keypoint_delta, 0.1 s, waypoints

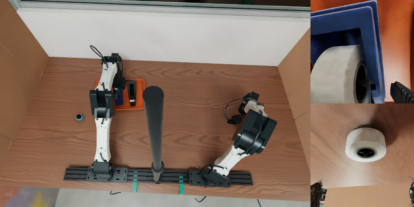R 531 949 346, 50 84 -21, 38 1 92, 85. L -229 957 602, -8 100 -4, 99 8 -7, 68. Camera 1025, 1 88 47, 100 -1 0

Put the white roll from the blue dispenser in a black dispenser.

R501500500496500494500501503 L501476500499498491508501489
